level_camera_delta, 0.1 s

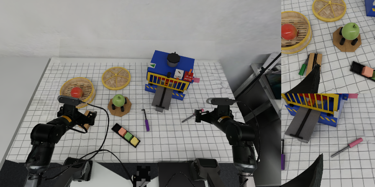R 319 615 308, -1 72 69, 100 0 1, 100. L -239 614 302, 14 72 68, 98 1 -20, 100. Camera 910, 2 84 55, 100 -2 0

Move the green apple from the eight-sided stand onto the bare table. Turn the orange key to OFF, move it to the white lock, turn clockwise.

R500500503501501500496 L501502503500500500500
